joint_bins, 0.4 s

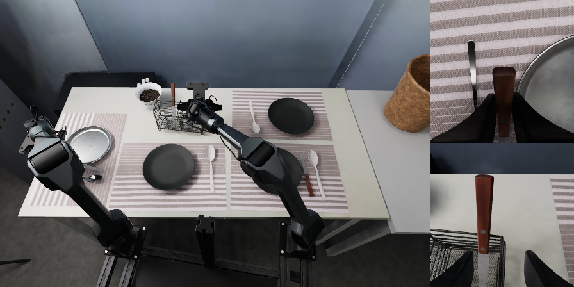R joints 56 133 -120 -37 55 63, 480 47 174, 71 -1 -70, -3 -100 -1, 43. L joints 50 112 -78 7 55 -48, 279 580 90, 2 17 -99, 100 -7 1, 15. Camera -194 -10 958, 53 0 -85, 1 -100 0

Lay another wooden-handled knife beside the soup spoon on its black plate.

126 136 122 126 126 129 111 128 128 128 128 129 128 0
